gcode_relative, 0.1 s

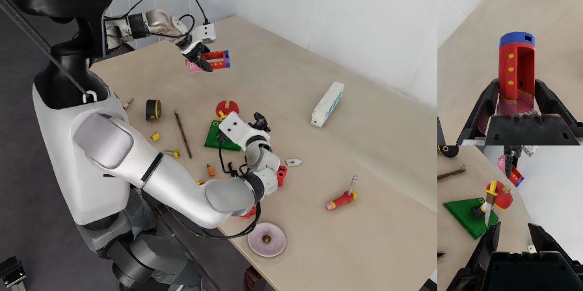R 354 -58 101, 49 85 -20, 63 -19 75, 49. L 422 233 113, 66 -11 -74, -50 -81 -32, 52. Camera -66 -547 624, 40 61 -69, 83 -56 0

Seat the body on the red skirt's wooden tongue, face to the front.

T1 G91 G1 X0.0 Y0.0 Z0.0 A0.0 B0.0 C0.0 S50.2
T2 G91 G1 X1.2 Y-8.8 Z7.5 A1.9 B-1.5 C-3.4 S37.8
